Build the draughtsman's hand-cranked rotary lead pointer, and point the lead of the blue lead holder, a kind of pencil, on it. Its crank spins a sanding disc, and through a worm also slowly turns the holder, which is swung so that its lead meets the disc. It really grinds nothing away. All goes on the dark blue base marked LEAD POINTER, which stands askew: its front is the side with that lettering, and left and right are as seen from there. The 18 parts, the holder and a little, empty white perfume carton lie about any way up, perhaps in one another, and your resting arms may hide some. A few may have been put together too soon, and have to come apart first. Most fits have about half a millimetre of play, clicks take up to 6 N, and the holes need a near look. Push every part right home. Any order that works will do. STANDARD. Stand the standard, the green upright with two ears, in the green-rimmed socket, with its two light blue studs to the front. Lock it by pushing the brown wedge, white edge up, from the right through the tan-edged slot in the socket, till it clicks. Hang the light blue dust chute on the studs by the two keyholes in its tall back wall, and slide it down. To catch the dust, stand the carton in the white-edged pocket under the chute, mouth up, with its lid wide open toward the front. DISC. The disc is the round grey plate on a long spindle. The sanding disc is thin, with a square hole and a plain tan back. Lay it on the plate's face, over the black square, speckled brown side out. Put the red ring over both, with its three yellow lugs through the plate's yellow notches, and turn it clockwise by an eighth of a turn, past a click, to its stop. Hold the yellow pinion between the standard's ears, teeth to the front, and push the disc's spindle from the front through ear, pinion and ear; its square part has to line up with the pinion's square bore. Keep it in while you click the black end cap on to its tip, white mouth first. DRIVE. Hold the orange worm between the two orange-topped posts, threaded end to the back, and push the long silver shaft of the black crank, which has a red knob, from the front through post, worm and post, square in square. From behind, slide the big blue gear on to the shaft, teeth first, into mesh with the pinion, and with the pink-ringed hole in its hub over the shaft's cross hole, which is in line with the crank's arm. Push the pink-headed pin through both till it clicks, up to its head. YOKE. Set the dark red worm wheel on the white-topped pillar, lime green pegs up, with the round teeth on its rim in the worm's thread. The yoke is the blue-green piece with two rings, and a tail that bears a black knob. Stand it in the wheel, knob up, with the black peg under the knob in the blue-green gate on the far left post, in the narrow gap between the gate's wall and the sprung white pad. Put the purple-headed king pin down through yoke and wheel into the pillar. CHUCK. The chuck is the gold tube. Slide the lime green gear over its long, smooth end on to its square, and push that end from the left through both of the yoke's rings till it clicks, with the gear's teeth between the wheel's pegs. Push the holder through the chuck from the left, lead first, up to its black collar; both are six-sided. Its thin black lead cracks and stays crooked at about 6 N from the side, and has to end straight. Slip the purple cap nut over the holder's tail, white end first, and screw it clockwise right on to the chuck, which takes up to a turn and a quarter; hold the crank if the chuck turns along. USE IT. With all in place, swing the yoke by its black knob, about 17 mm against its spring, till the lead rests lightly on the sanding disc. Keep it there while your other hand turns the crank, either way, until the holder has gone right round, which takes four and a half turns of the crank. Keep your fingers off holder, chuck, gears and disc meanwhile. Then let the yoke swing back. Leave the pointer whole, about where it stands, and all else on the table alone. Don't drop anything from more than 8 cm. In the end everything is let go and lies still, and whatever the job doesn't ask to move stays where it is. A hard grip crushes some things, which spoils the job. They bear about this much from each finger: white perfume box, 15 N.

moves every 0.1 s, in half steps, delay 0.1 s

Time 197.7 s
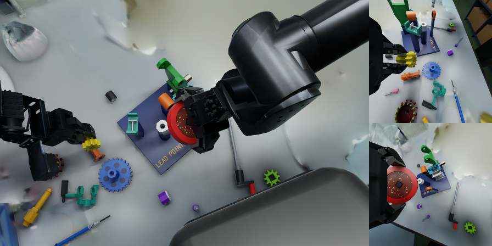C576 R497663287462593505531517407096e586584306 L436694287546589501417543464022e405604226

R506510500501514515490 L538460532513490487490
R516516501499516515490 L545454536513490486490
R512514496497510508490 L529472520508494490490
R511514499499510510490 L531474521510494491490
R508512501501514515490 L540466531513490486490
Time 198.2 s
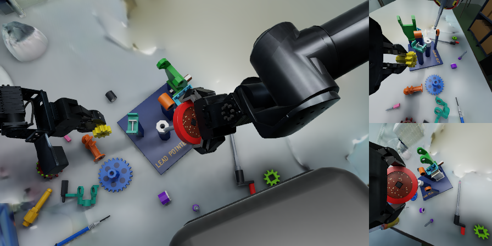C576 R499665288451587511518522404096e595588304 L445685295554583514425555463022e403603222

R516518501501518515490 L551458536515488482490
R510512495499510510490 L531476521508492490490
R512514496497510509490 L531478519510494491490
R508512501501514515490 L542468531513490486490
R515518501499516515490 L552464534514490484490
